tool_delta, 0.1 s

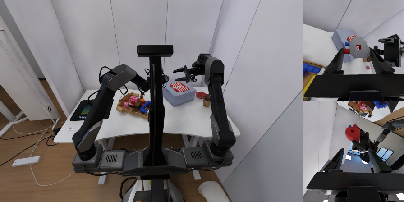R 169 388 795, -98 22 -3, 10 33 -94, 70. L 86 423 799, 39 29 87, 75 -65 -12, 69. Camera 673, 0 61 80, 100 0 0

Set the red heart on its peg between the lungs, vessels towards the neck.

R501499501499499500501 L497528487491501496488
